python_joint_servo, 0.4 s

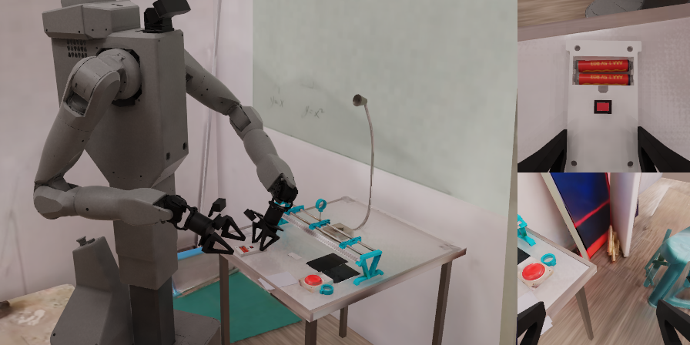R joints 31 -4 -3 125 -5 -26 0, 446 -252 200, 93 0 -37, 0 -100 -1, 89. L joints 33 44 -71 -91 -12 -7 69, 391 98 19, -35 -36 -86, -71 70 0, 55. Camera 994 -1602 950, -31 89 -34, 94 33 0
right.servo_j([0.535, -0.067, -0.051, 2.179, -0.092, -0.457, 0.008])
right.gripper.move(0.089)
left.servo_j([0.584, 0.766, -1.248, -1.585, -0.201, -0.123, 1.206])
left.gripper.move(0.055)

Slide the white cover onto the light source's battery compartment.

right.servo_j([0.505, -0.088, 0.014, 2.176, -0.072, -0.490, 0.027])
right.gripper.move(0.065)
left.servo_j([0.559, 0.784, -1.233, -1.606, -0.189, -0.068, 1.167])
left.gripper.move(0.045)
